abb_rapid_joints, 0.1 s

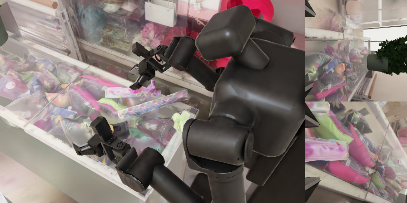R joints -10 -8 17 -128 24 83 44, 485 -113 72, 63 40 -67, 54 -84 0, 89. L joints 20 9 2 -135 8 39 -4, 465 227 101, 96 -13 -26, -14 -99 0, 107. Camera -37 596 914, 33 -58 -75, -87 -50 0
T_ROB_R: MoveAbsJ [-9.9,-8.3,17.1,-127.9,24.4,82.8,43.6], vmax, fine, tool0;
T_ROB_R: g_MoveTo 88.7;
T_ROB_L: MoveAbsJ [19.5,8.7,2.5,-135.4,7.9,39.1,-3.9], vmax, fine, tool0;
T_ROB_L: g_MoveTo 106.6;

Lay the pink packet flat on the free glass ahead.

T_ROB_R: MoveAbsJ [-10.5,-4.8,16.9,-121.4,24.1,77.7,40.5], vmax, fine, tool0;
T_ROB_R: g_MoveTo 87.9;
